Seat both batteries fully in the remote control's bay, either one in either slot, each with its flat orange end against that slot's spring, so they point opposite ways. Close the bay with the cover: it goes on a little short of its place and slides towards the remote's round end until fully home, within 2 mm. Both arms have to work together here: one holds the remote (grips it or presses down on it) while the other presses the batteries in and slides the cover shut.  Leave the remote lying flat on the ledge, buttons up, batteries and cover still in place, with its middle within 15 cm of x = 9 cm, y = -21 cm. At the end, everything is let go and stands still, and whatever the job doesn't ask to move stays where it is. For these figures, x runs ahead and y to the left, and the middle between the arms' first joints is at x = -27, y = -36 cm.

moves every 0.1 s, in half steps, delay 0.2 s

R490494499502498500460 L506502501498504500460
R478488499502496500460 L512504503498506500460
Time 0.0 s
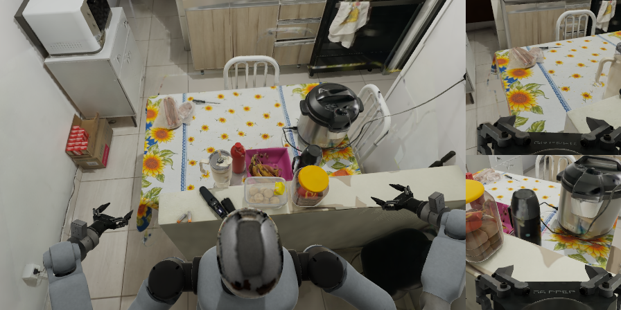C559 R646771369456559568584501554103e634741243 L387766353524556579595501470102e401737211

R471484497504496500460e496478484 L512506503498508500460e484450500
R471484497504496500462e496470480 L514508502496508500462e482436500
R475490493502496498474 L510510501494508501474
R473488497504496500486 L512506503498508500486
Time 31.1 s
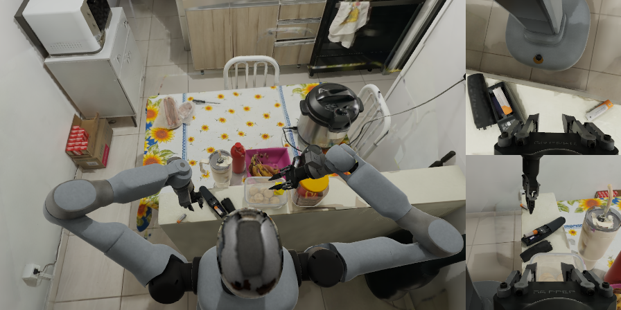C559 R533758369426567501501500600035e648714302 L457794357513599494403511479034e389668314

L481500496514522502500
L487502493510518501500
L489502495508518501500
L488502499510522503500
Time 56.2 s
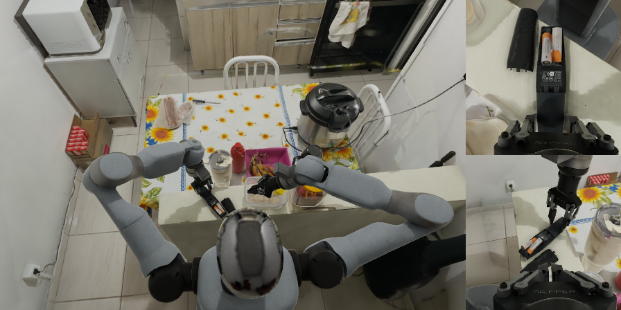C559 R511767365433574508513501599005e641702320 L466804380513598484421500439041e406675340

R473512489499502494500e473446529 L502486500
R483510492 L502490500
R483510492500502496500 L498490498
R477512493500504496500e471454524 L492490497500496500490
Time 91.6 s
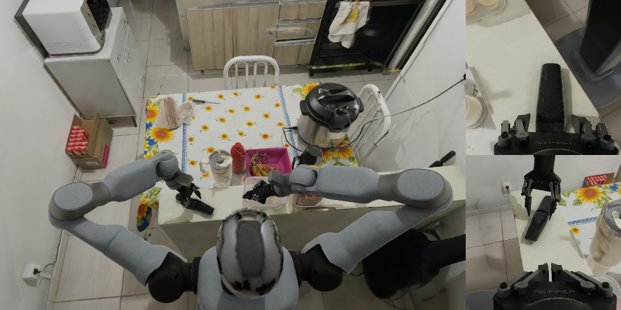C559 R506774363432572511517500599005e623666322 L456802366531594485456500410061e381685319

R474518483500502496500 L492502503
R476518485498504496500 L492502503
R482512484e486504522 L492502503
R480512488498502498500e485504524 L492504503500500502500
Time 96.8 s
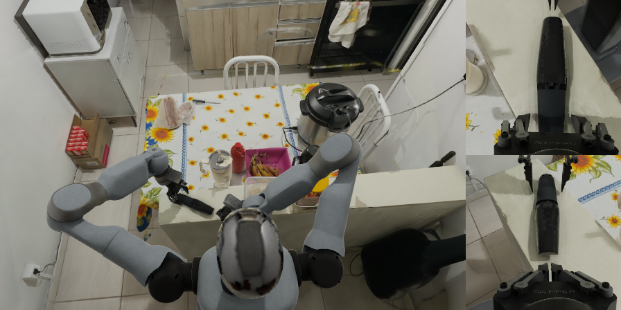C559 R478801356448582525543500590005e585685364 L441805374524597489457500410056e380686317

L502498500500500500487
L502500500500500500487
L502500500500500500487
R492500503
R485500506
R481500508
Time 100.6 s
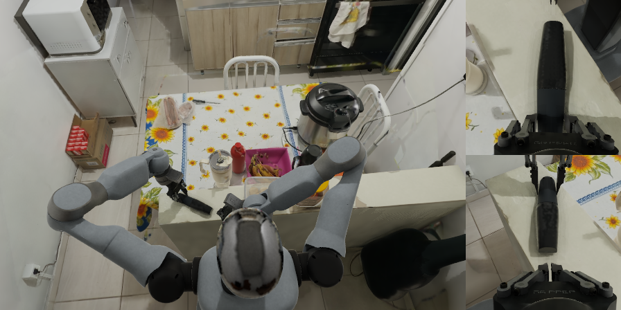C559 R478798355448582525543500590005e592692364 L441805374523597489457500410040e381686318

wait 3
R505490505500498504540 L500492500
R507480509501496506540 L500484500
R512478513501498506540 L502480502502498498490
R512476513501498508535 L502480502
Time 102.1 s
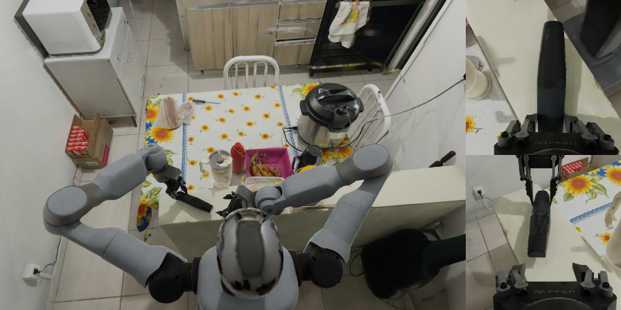C559 R482787360438575523538503592069e609690355 L442798373527595488457501410040e379685314

R511478511501498506500 L505482505499496490490
R510476513501498508500 L505480505499496490490
R509476511501498508500 L505480507499496492490
R507488509 L503488506
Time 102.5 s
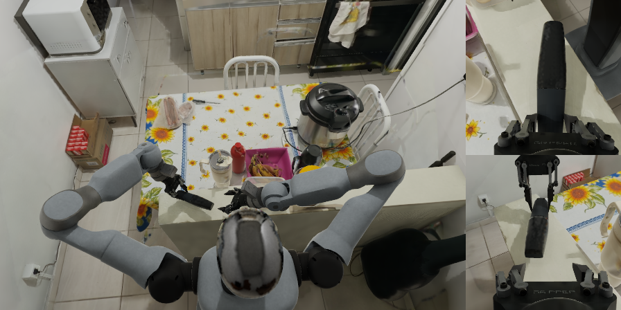C559 R483782362433571523536504593069e616690349 L443795374534593487459503409040e377687312

R505486507500498504500 L503488508501498494490
R505480509501496506500 L507484505501498490490
R508476517501498508500 L505482507499496490490
R508476517501498508500 L507482507499496490490
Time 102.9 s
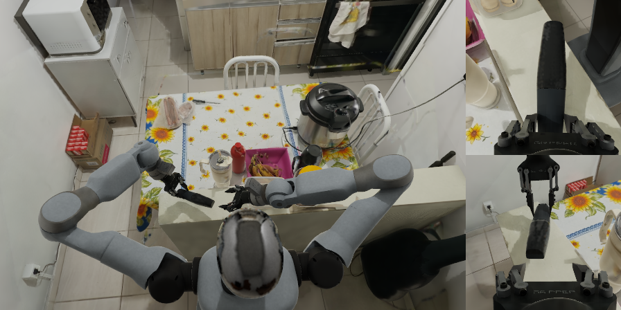C559 R484777364429567521533505594069e621690345 L444792374540591487461504408040e376688310

R508476517501498508500 L507482507499496490490
R506476517503498508500 L507484505499498490490
R506476517503498508500 L505484507499498490490
R506476515501498508500 L505484505499496490490
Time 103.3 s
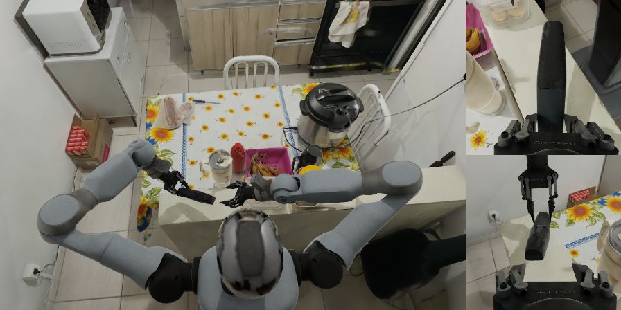C559 R486772366425562521531506595069e626691340 L446788375547587487463506407040e375689309

R504474518501498508500 L505484505499496492490
R504474518501498508500 L507484505499496490490e500496496
R504472518501498510500 L509482505499496490490
R502472518503498510500 L505484507499496492490
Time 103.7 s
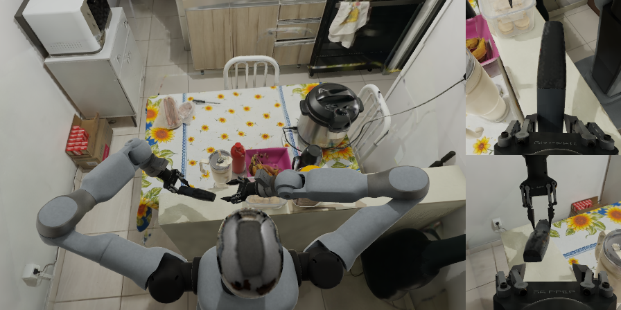C559 R486767368421559519528507596069e629692336 L448785375552584487465507407040e375690308

R502472518503498508500 L507482507501498490490
R502472516501498508500 L505482507501496490490
R501482512 L502490504499496494490
R501482512503498506500 L504490503499498494490
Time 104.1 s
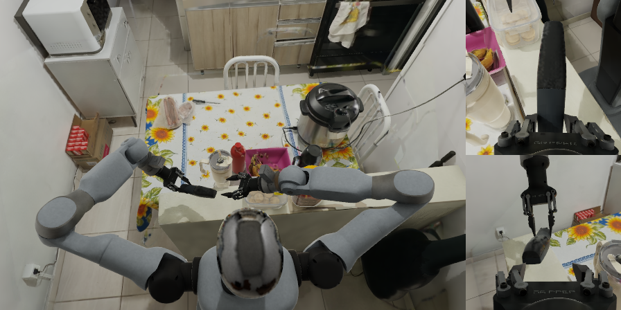C559 R487761370417553518526508596069e632693333 L449781376559580488468509406040e374690307

R499474512503496508500 L506486503499498492490e502494500
R500470518503498508500 L507484505499496490490e502494500
R500470516503498508500 L505484507499496490490
R500472516501498510500e509514493 L505482507499496490490
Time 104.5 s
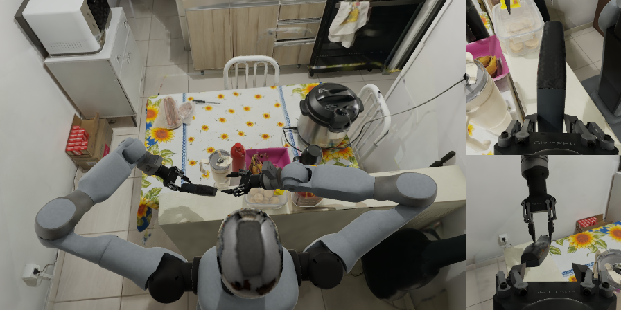C559 R487757372415549517524508597069e633694332 L451779376563577487469510405040e374690307

R502472516501498510500e509514493 L505484505499496492490
R502474516501498508500 L507484505499496490490
R500472516503498508500 L509482505499498490490
R500470516503496510500 L507484505499496490490
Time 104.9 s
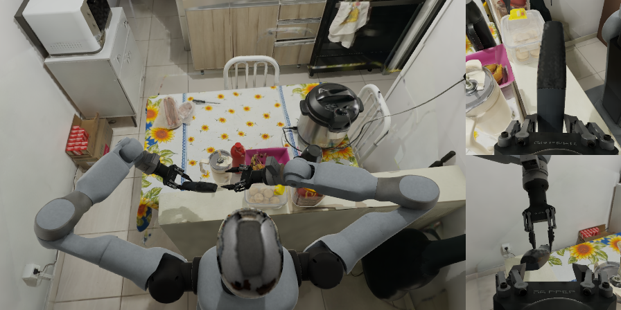C559 R486751374411543515521509597069e635696330 L453775377569572488472511405040e374691306

R500472514503496510500 L507482507499496488490
R500474518501498508500 L507482505499496488490e502496500
R500474514501498508500 L507482505499496490490e502494500
R500472516501498510500 L507482507499496490490
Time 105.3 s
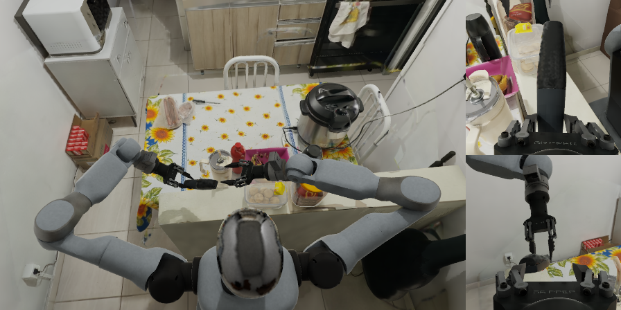C559 R486746376409538514518508598069e635696329 L454772378574566488475512404040e373692306

R501480510501498508500 L505486505499498492490
R499480512501498508500 L505486505499498492490
R497476512501496510500 L509480507499496488490
R500474516501496510500 L507478507499496488490
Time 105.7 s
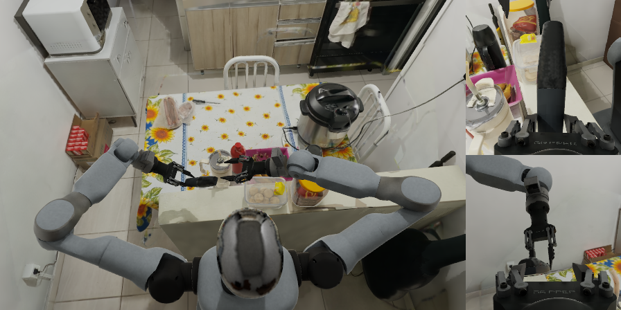C559 R486740378406532512515509598069e635697329 L456768379579561489477512403040e373692306

R500474514501496510500 L507480505499496488490
R497474512501496512500 L509478507498496486490
R497484508501496508500 L506486503497496490490
R497484510501496508500 L507484505499496490490
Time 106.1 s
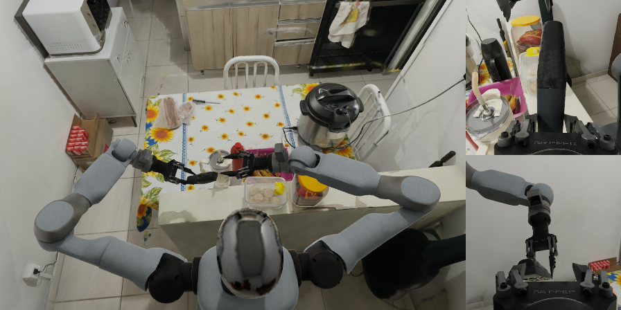C559 R486735380404525510512508599069e635698330 L458764380584554490480513403040e373693305

R497476510503496512500 L511476507498496486490
R497476512501496512500 L511474507498496484490e500498500
R497476512501494512500 L509474507498494484490e500500498
R497482510501496510500 L505482505497496490490
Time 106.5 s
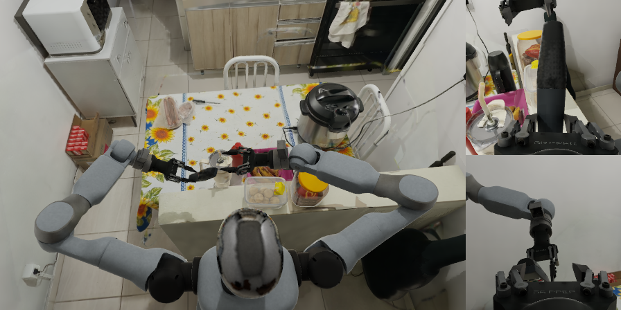C559 R485729382402516507508508599069e635699331 L461759381589544492484513402040e372694305

R499484510501496510500 L507480505499496490490
R497480506501494512500 L511476507498496486490
R497480512503494512500 L513474507498494484490
R497480510503494512500 L511474507498496484490
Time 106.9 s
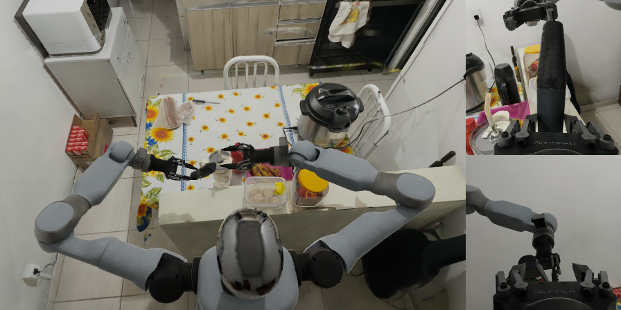C559 R485724384400508504504507600069e634700333 L462754382593536493488513402040e372695305

R499488510501498508500 L509480505499496488490
R497488508501496510500 L507482505497496490490
R497484506501494512500 L511476507496496486490
R497486510501496512500 L513474505498496484490
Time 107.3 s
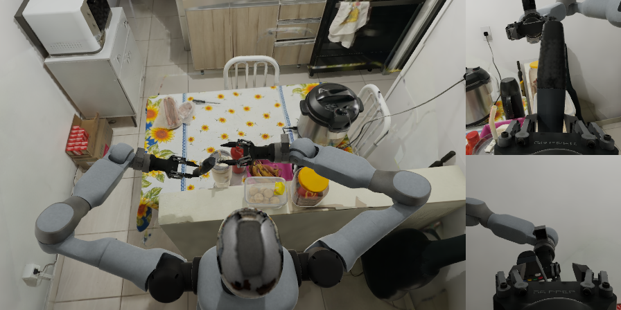C559 R485720385400500500500505600069e633701335 L464750383596527496492512401040e371696305

R499484508502494514500 L511474505498496484490
R499490506501496510500 L509482505499496488490
R497492508501496508500 L509482505499496488490
R497486506501494512500 L511476505496496484490
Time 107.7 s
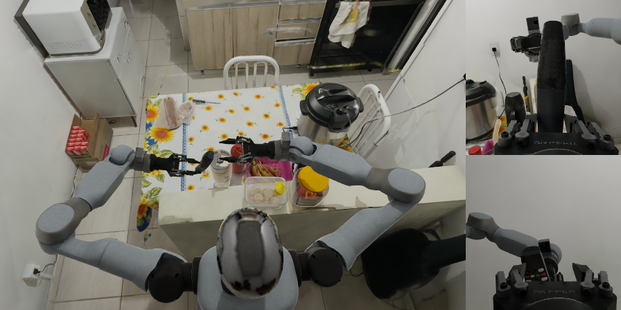C559 R484717386400492497497504600069e631703338 L466745383598518497495511401040e371698305

R497488508501496512500 L513474507496496484490
R499490508501496512500 L513474505498496484490
R498492504503496510500 L508480503499496488490e495518493
R495494505503496510500 L509482505499496490490e493518493
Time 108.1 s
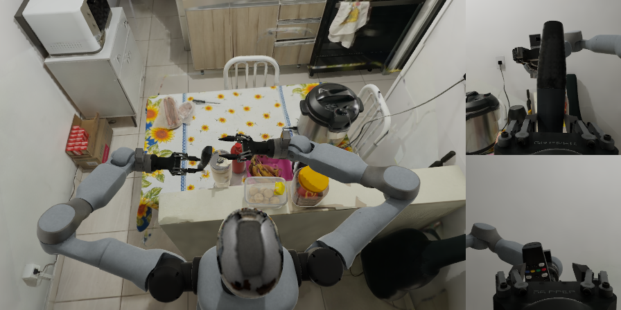C559 R484713387402483493493502600069e629705341 L469740385600506500499510400040e371700305

R492492503501494512500 L511476507498496486490
R490492503501494512500 L515472504498496484490
R493492505501494512500 L513474505496494484490
R494494503501496508500 L508480503497496488490
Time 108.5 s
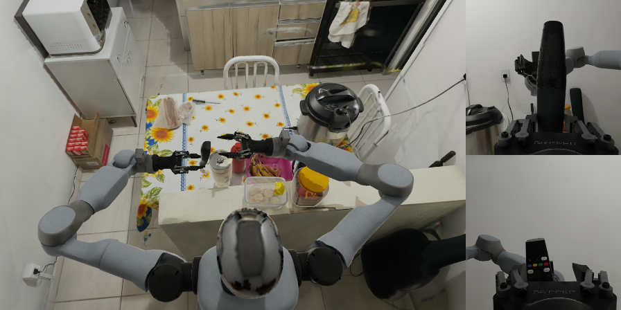C559 R483711388403476490490500600069e627707344 L471736385600498502502509400040e370702304

R492500503e493520509 L508482503499496488490
R490496501e495516509 L511476507498496486490
R490496501500500502500 L513474505496496484490
R488498501 L513474507496496484490e496522498
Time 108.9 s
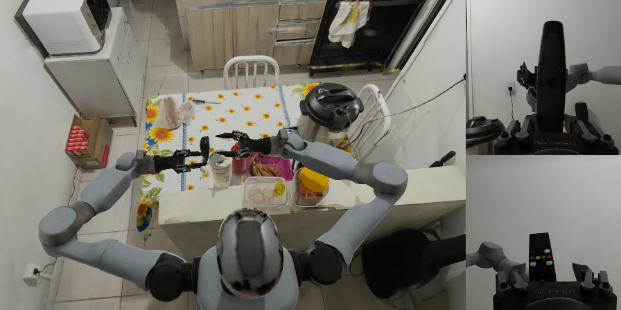C559 R482710388405472488488499599069e625710347 L473731386599488505506507400040e370704304

R490500499 L510482503499498488490e496522497
R492500501 L508482503499496490490
R492500499 L509478505499496490490
R492500499 L508480503499498488490
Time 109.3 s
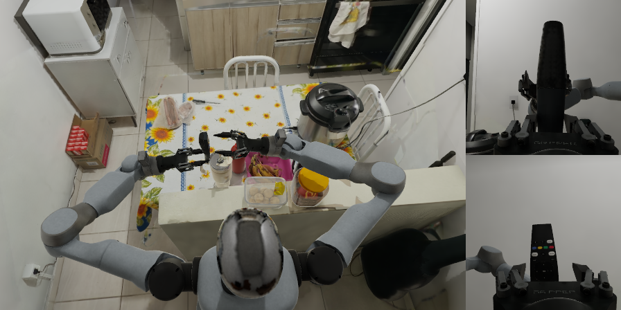C559 R480709388405471488488499599069e624711348 L475727387597479508509504400040e370706305

R492500499 L506484503497498490490
R492498499 L508486503497498492490
R494498499 L506484503499496492490
R494498499 L506488501499498492490e498518496
